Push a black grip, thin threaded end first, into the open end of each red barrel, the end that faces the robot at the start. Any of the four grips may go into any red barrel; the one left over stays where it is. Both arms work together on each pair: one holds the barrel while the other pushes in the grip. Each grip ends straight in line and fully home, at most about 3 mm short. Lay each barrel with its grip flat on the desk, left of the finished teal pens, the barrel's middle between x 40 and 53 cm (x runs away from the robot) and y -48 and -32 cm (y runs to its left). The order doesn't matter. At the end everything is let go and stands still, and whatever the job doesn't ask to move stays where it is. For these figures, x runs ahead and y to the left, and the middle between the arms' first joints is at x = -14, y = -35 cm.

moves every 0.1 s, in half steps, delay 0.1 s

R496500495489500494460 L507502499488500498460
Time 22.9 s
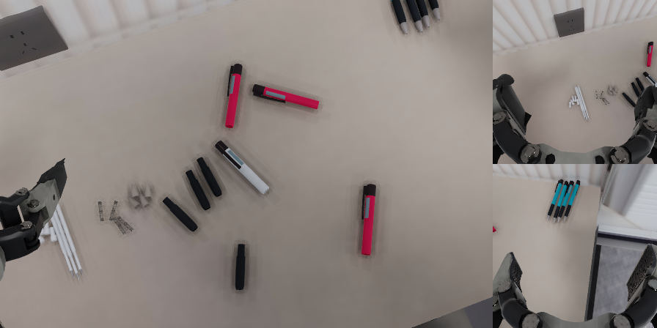C571 R584643340460561569588502548121e643634234 L445634292492557582600499510120e491628180

R489500492479500488460 L516504500477498496460
R484492496476498485460 L522496505471500498460
R484492496475498484460 L522498505468500496460e430476532
R485490499475500484460 L520496509468500496460e418466533
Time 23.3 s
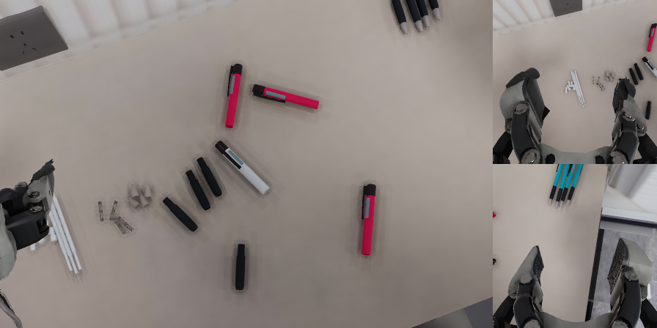C571 R582644337466575557588502548068e642632245 L448636291493572569599498512069e485626184

R483492498473498483462e638384681 L519502503464500499461
R496494500474496477477e631346686 L520500504463500496476
R511496506477498471490 L515502501462500498489e352370512
R500492504477498476500 L506504497462500502500
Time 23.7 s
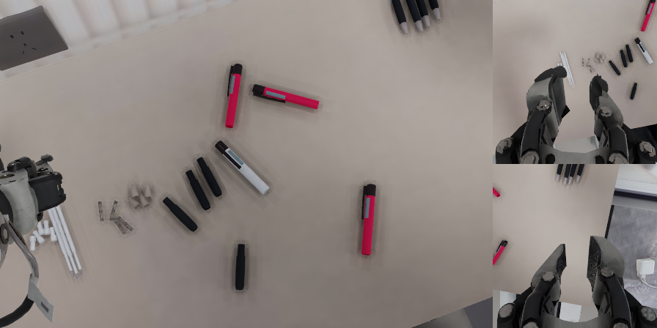C571 R578644334477591536587503548022e657610276 L454637291498589546599495514023e461609190

R495490502475498479500 L508504498463500500500
R495490504475498479500 L513500501464500499500e436378563
R495490504475500479500 L509500500463498500500e453378570
R494490503474500481500 L504498502463498500500
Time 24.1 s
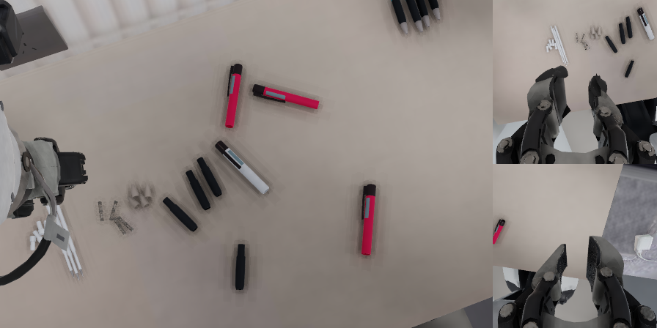C571 R576644332488598517587502549022e655591292 L459638290501597523599496515022e446588199

R492490502474500481500 L504496505464498499500
R490492501474500481500e436410542 L507496504466498500500
R490492501473498478500 L507496504465498501500
R493492505477500480500 L508498502466498500500
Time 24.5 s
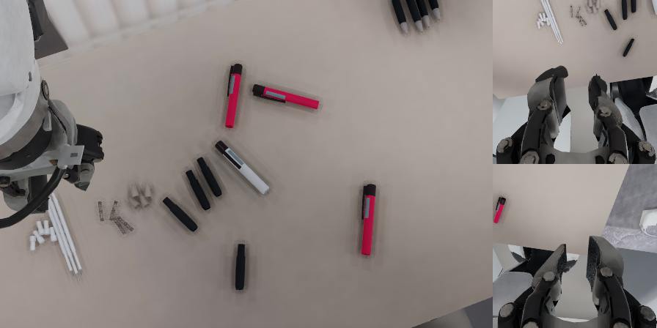C571 R574643330501600494587502550022e644574301 L462639289504600496599496517022e444569215

R490494501477500483500 L504496505468498501500
R473512503490496490500e429460509 L515518497485500503500
R453528511504492500500e441488504 L524536490501502507500
R458530502505492503500 L530538482e500490500
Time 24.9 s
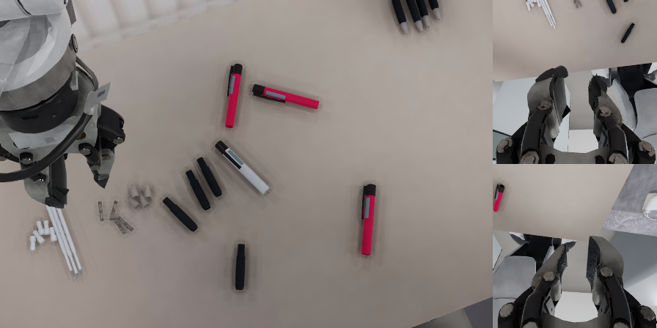C571 R568644330509598482586501552022e629564305 L466641289505598481598499518022e449557228

R455532498503494504500 L536542481501504498500e503490504
R445538500504492505500 L535544483504504502500
R438542496505490507500e446510495 L542548477504504502500
R461526497503492504500e462498498 L528532481
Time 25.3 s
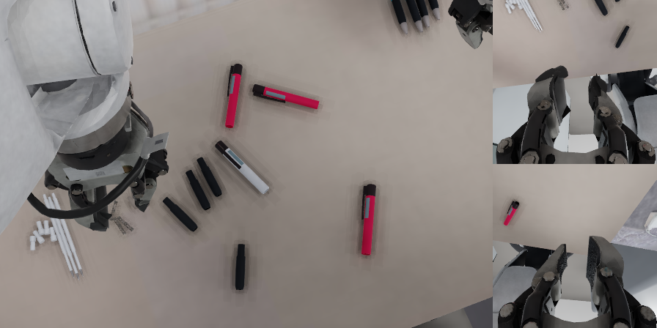C571 R558651330506599486582503557022e620567305 L474650286504599484599499516022e449558227

R467526502504492502500 L527532483501504498500
R450532504506492506500 L534542484504502500500
R441542495506490506500 L544550478504504500500e504514505
R461528497503492504500 L529532484e503506506
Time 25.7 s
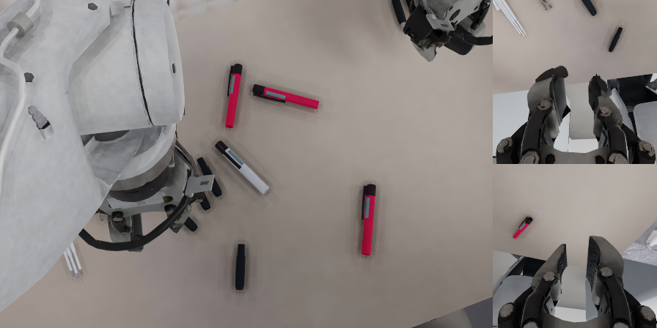C571 R548657330504599490579503562022e612569304 L480658283504599486599498514022e449561227

R460526498503492506500 L525528484502504501500
R449534502507490508500 L530536487506504501500
R448534494503490506500 L533538482503506499500
R452534496505488507500 L533536482504506500500
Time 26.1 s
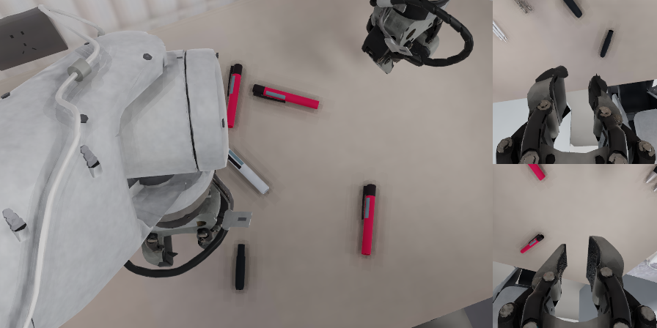C571 R538664330499600493573505568022e603575301 L487665280503599490599498511022e450564228

R449536502509484509500 L534538484509506500500
R452534496509484509500 L533536482507506499500
R461528497509484509500 L527532483506506501500
R469524499509484509500 L523526487507508499500
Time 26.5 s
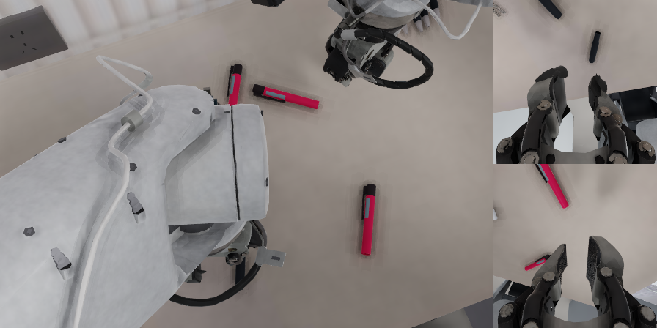C571 R529670330493600499565505575022e598578298 L492671279502600496600498507022e450567228

R473522499509484509500 L521522486507508499500
R480518498508482511500 L515518490509506500500
R483514498508482511500 L512516491509506500500
R489512499509484509500 L510514490506506501500
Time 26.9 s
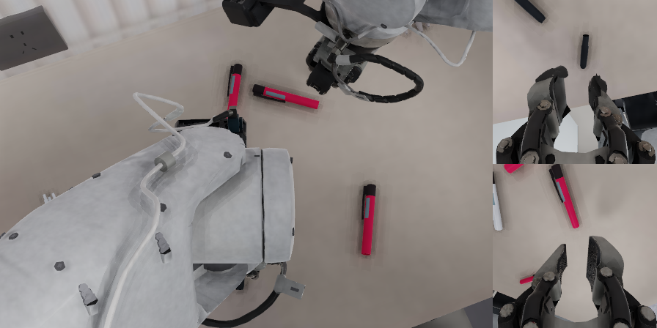C571 R523673330485599504555505583022e597580297 L496675277502600502600498502022e450570227

R489512499509484509500 L509512491506506501500
R492510498509482509500 L508510493509506500500
R494510499509482509500 L507510492507506499500
R494508499509484509500 L507510492504504500500
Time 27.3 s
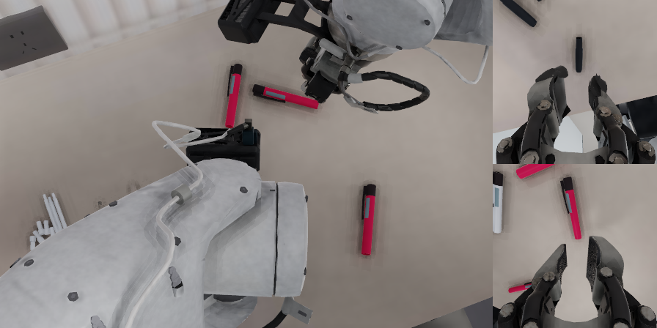C571 R520675330477597508544503590022e600581298 L498677277502600508600498497022e449571225

R493508501507486508500 L507510495506504501500
R494508499505488507500 L507510495506504501500
R494508499505490507500 L507510492504504500500
R498506499503494504500 L503506495
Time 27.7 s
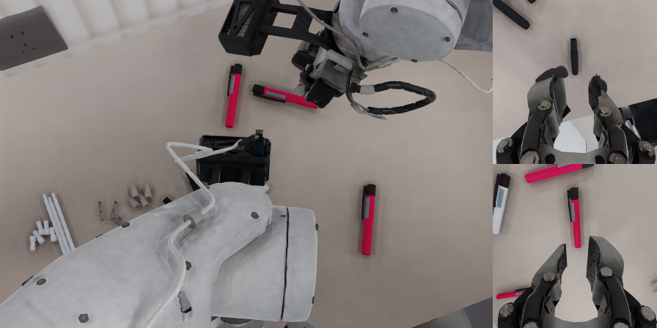C571 R518676330469595510535501594022e602581299 L499679276502599513600499494022e449572224

R501504498 L500502496
hold
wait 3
R500508500 L498506499
R499512502500498500500 L497512501
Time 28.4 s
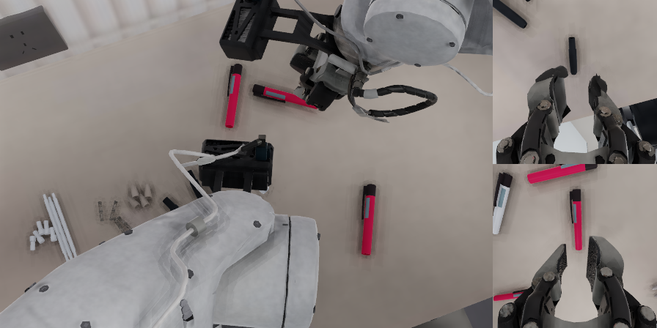C571 R518677330468594510533501594022e602582299 L500680276502599514600499494022e449573224

R497514501 L496514500
R495512502500498500500 L498514499
R496514500 L500516500
R497514501500498500500 L500514500
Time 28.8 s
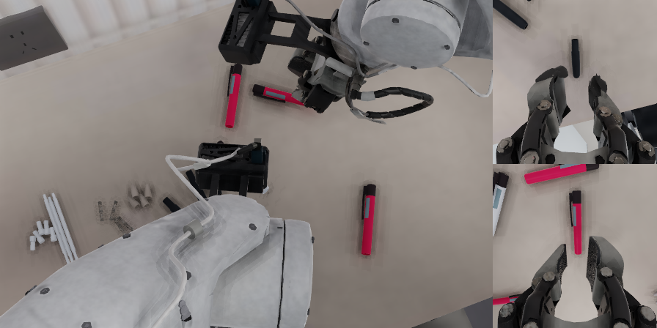C571 R517680330468594510532501595022e601584298 L499682276502599514600499494022e449574224

R497514501 L497514501
R495514502502498501500 L497514501
R496512500 L500512500
R498512499500498500500 L500512500
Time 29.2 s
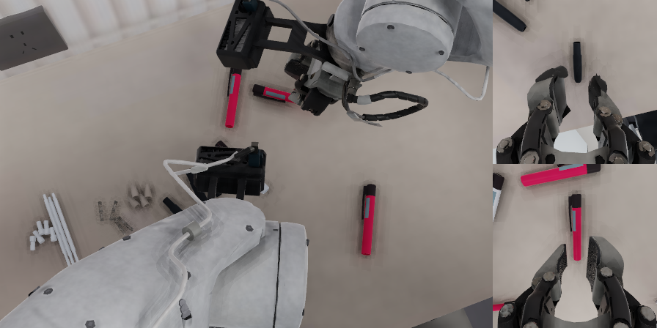C571 R517682331468594510530501595022e599585297 L498685276502599513600499494022e449575224

R497512501 L500514500
R497512501500498500500 L500514500
R497510501 L500512500
R497510501 L500512500
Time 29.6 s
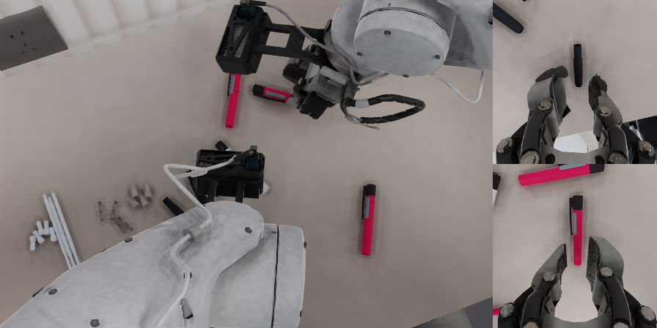C571 R516685331467594509529501596022e598587296 L498687276502599513600499494022e450577225

R498510499 L502512501
R500512500 L502512501
R500510500 L502510501
R500508500 L500508500
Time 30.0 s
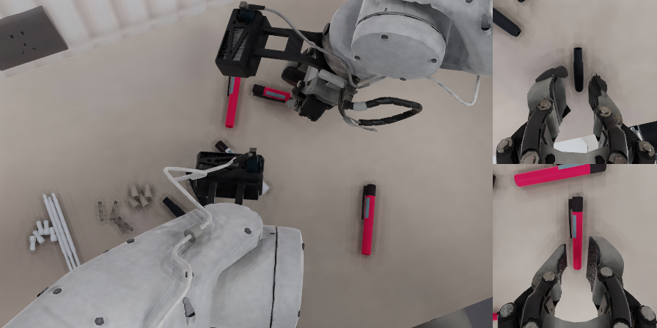C571 R516687331468594509529501596022e597588295 L498689276502599513600499494022e451578225

R498504499 L503506499
R498504499 L503504499
L502504501
R500504500 L502504501
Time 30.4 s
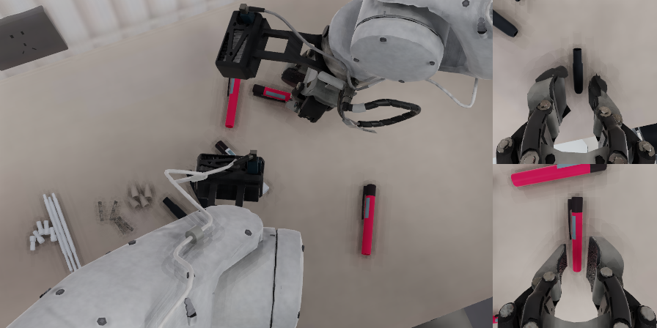C571 R516688331468594509529501596022e596589294 L498690276502599513600499494022e451578225

L502504501
L500500500
hold
L500498500
L500496500
hold
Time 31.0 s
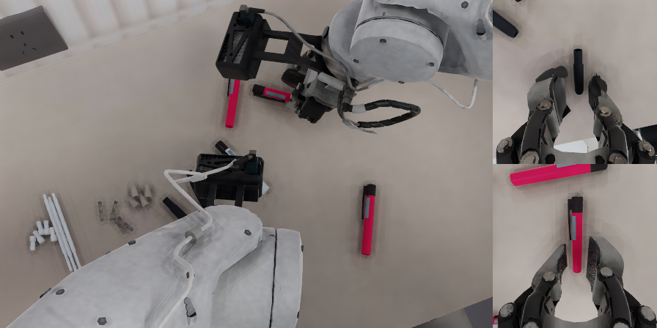C571 R516688331467594509529501596022e596589294 L498690276502599513600499494022e451578225

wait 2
L502500501
R500502500
L502502501
R500504500 L504502502
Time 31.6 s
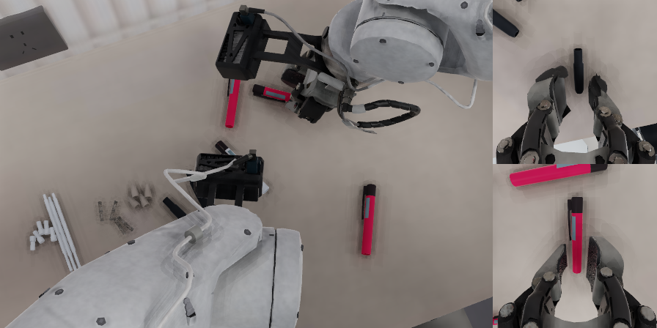C571 R516688331467594509529501596022e596589294 L498690276502599513600499494022e451578225

R500502500500500500478 L504502502500500500478
R500502500500500500478 L502502501500500500478
R500500500500500500490 L500502500500500500490
R500500500500500500490 L500502500500500500493
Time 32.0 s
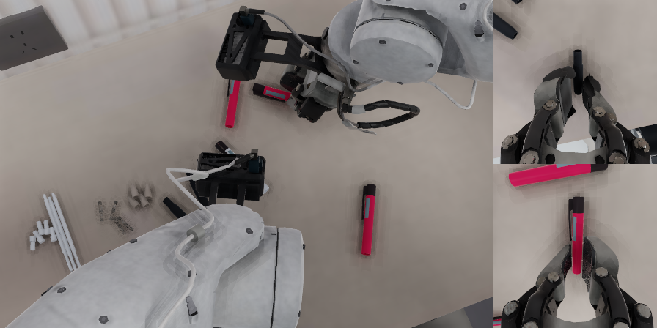C571 R516689331467594509529501596011e596589294 L498690276502599513600499493008e451578225

R500500500500500500490 L500502500500498500493
L500500500500500500493
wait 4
R500488500 L502476501501500498493
R500476500 L504452502503500495492
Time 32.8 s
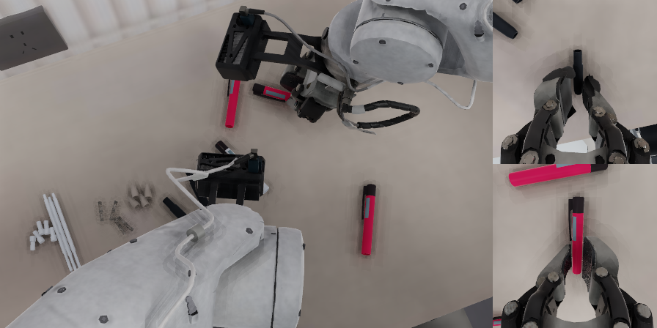C571 R516688331468594509529501596011e596589294 L498689276502599513600499494008e451578225

R501466503500504500490 L512442520508498489493
R500464504500508500490 L524444536511498483493
R504468505500512500490 L535462549515498481493
R508468507500514500490 L538478555517498477493
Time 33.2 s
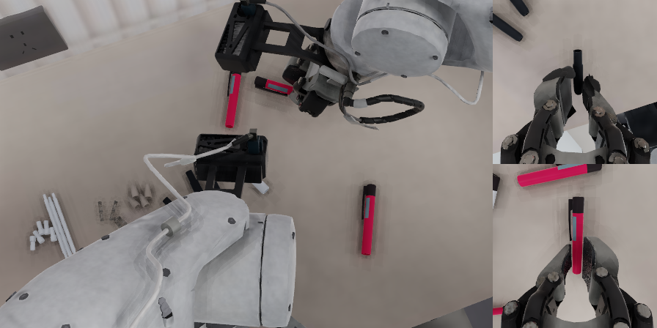C571 R517682331469594511534500594011e599585297 L503679282512597521599489494008e448575222

R511470508499516502490 L542490553515498476493
R513472509499518502490 L540494552514496478493
R518476510500518500490 L545494552514496478493e511538497
R518478512499516502490 L547494551514498478493e513540498
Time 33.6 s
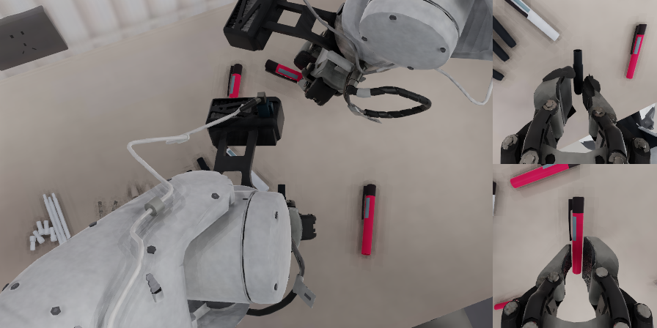C571 R520678332470594514544500590011e603583299 L511677291526592530597475494008e449578222

R520482513499516502490 L548496549515498476493
R524484515500518500490 L549496548513496475493
R521484512500518500490 L547496547513496477492
R523486513499518502490e527504505 L549494548514498478493
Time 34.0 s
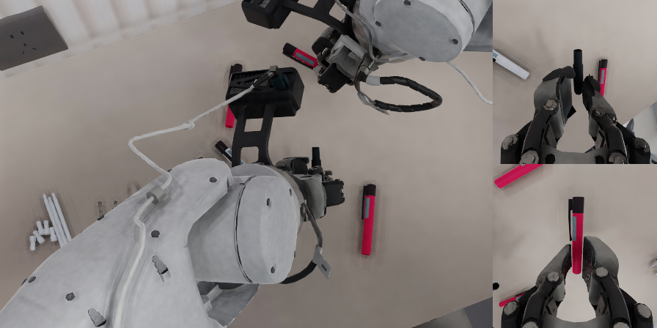C571 R525675335473594519556500583011e608581301 L522676303542581541590458491008e452586222

R523486513499516502490e528506504 L547494547514498478493
R523488513499518502490 L547496544514496478493
R518486512500518500490 L538496539514496478493e523540499
R513482514499518502490 L532498533513498477493e521540495
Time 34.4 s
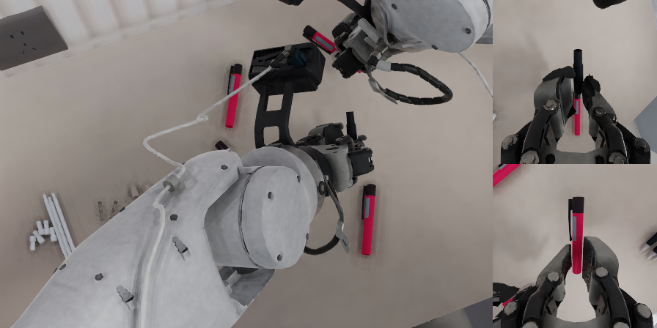C571 R529673338475594522565500576011e612581302 L531675311552570549584446488008e456591224

R499482511499516502490 L522498530513496477492
R489484508500516500490 L517498527514496478493
R484488500500516500490 L510500524514496478493
R482490499499516502490 L504500523514496478493
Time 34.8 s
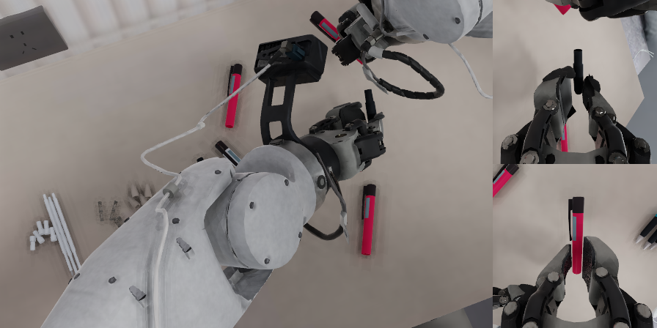C571 R529670340478594525575500566011e611581302 L536674318563552558572433482008e460599223

R485494499499514502490 L498500520514498478493
R486496497499512502490 L498502517514498478493
R486496497499508502490 L494504515513496480493
R488496498500508500490 L494502511513496480493
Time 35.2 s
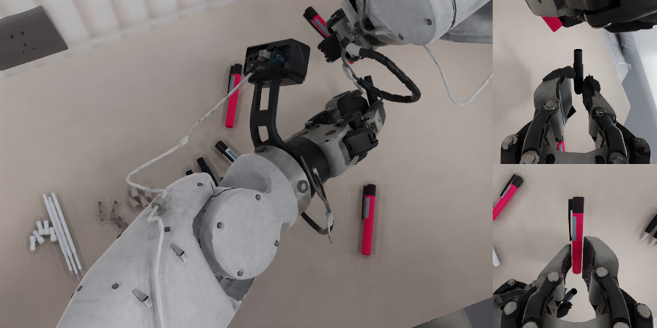C571 R526669339479594527580500560011e609582301 L537673322569535563561425475008e464604223

R489496499500506500490 L492502510510496482493
R488498498497504501490 L490504510508498486493
R494498499 L492500511508498489493
L492500511507498492493
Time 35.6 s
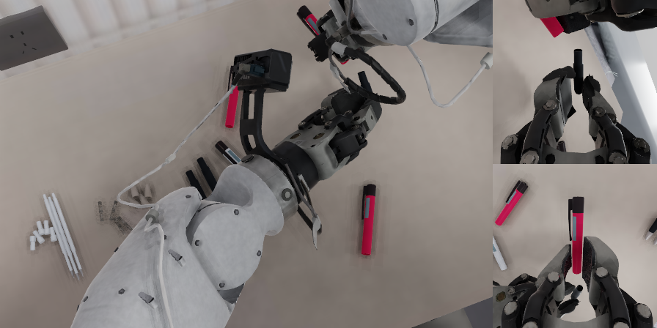C571 R525669339480594527582500558011e607582300 L536673323572523566553420471008e468607223

L496500507
L496500507
L498498504
hold
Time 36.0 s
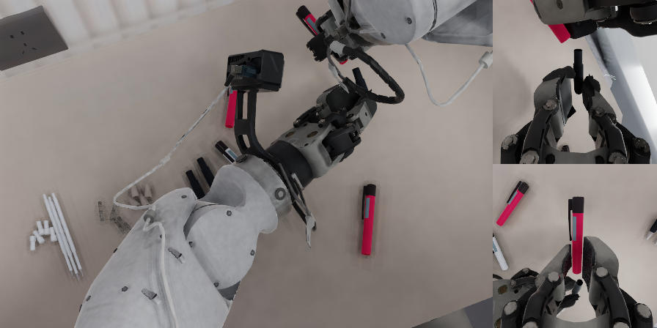C571 R524668339480594527582501558011e606582300 L535673324572521567551420469008e470608224

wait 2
L497496501
L495496502
L492498502
L492498502
L492498502
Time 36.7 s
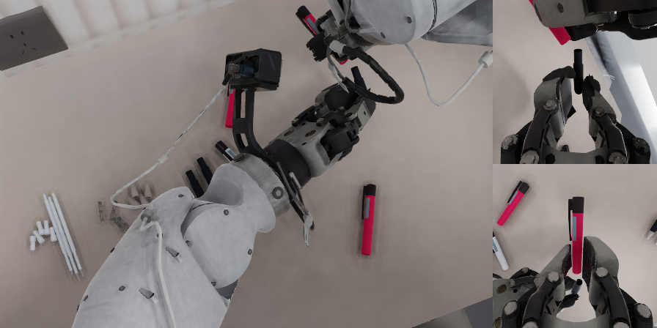C571 R524668339480594527582501557011e606582300 L534673324572520566551420469008e470608224

L495498502
hold
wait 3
L498500504
L494502506
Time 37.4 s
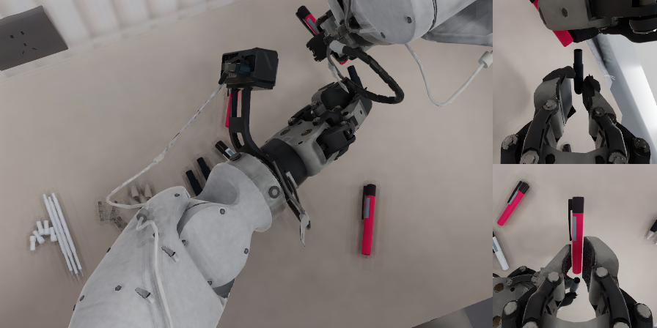C571 R524668339480594527582501557011e606582300 L533673325572520567551420469008e470608224

L493502508
L496502507
L498502508
L498502508
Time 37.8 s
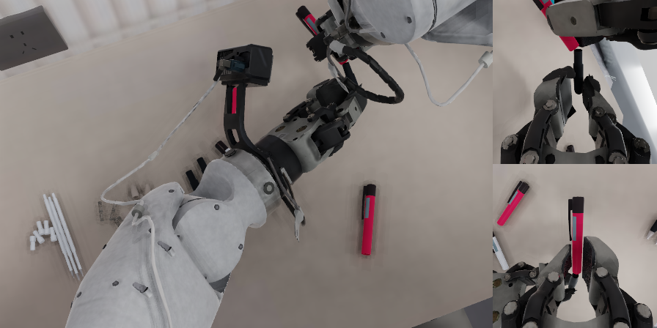C571 R524668339480594527582501557011e606582300 L532673326572520567551420469008e470608225

L495502509
L495502509
L496498507488496489493
L500494504478494479493
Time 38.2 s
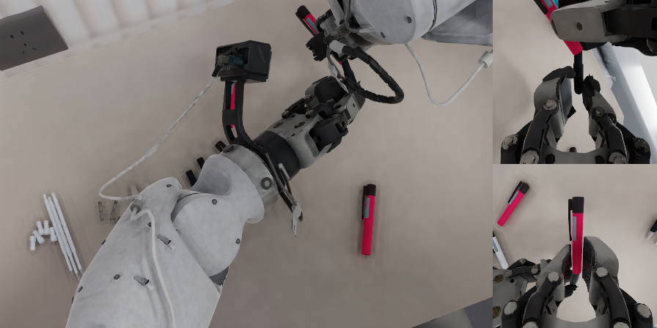C571 R524668339480594527582501557011e606582300 L532673327572520566549418471008e472608226

L500492504476492478493
L498492504474492477493
L495490504474492477493
L494490506473492478493
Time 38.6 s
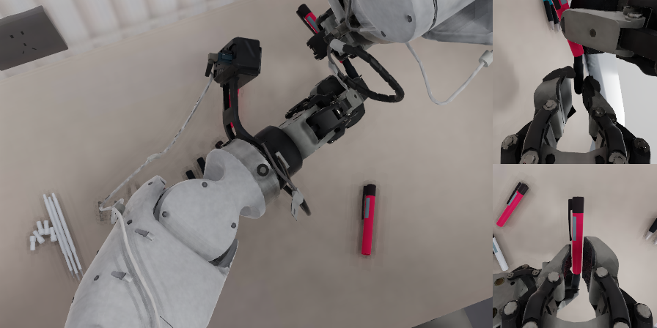C571 R524668339480594527582501557011e606582300 L533671327573519565533406491008e471609225

L493490508474492477493
L492490510474492477493e504512489
L494496506484494487493e506510489
L497498505494496494493
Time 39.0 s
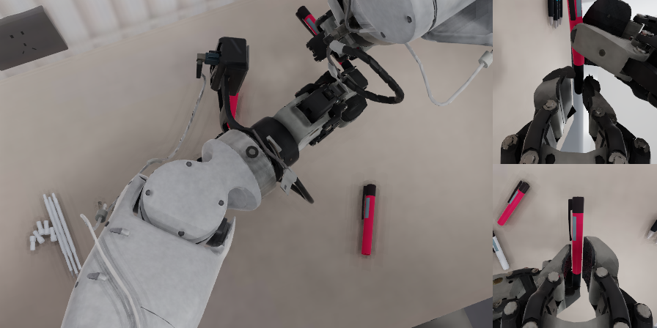C571 R524668339480594527582501557011e606582300 L532669328573520565520402508008e471609224

L497498505496498495493
L497500505
L497500505
L496500503
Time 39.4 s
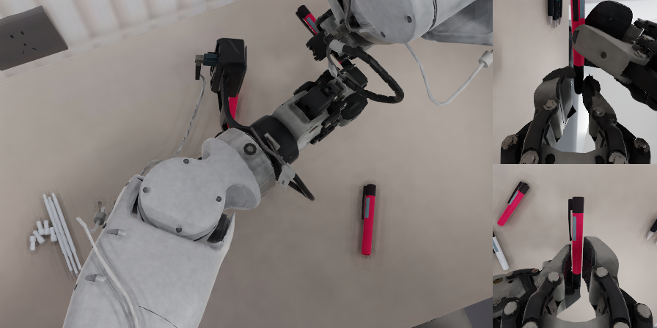C571 R524668339480594527582501557011e606582300 L532669329573520565517402510008e472610224

L496500503
L496500503
L496500503
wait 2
L498500504500498500515
L499500502500498500515
L500500500500500500511
L506502494
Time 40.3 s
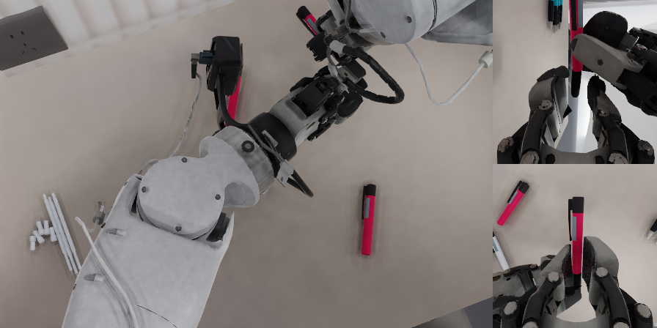C571 R524668339481594527582501557011e606582300 L531668330572519566517402511020e472610224

L505502496
L504502497
hold
L490500490
L478498481
R509508509502504501490 L460498469493500508500
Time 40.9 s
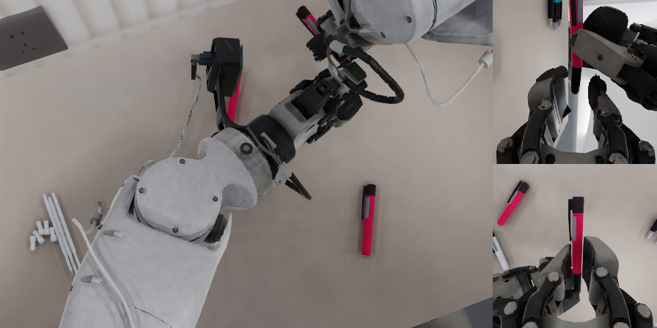C571 R524668339480594527582501557011e607582300 L529668328573520566517402511021e469608222

R521516516502508501490 L450496461490502515500
R531520519500510500490 L443500458488502521494
R530520521498508499490 L442506459489502524494
R525518521500508500490 L449506463489504519500
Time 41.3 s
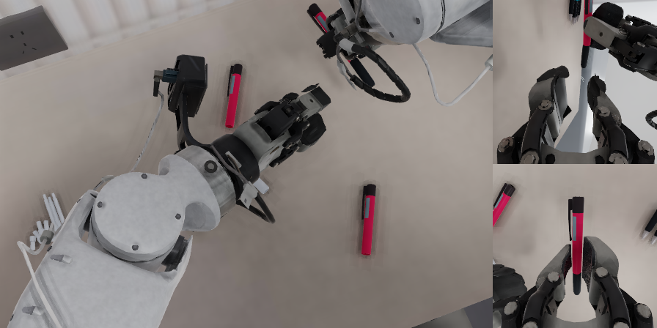C571 R529672342482594528585501553011e609584300 L518670319570535563531407519017e459603215

R530520524500510500490 L449510465488504521500
R537526527500512500490 L445514463486504526500e470476468
R529520523500510500490 L460508473489502519500e482486474
R526518519500510500490 L466502479490500518500
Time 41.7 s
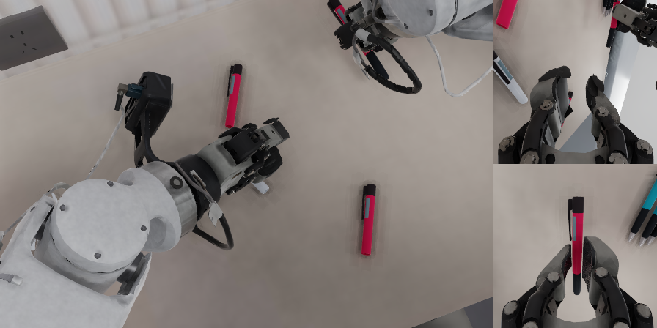C571 R534676346483594529588500548011e611586300 L508672313565550557544414526016e453598210

R527520522500512500490 L461512472486502526500
R530524521500514500490 L459508475484502530500
R524522518500514500490 L466506479484504530500
R518520512500512500490 L475504484484504530500
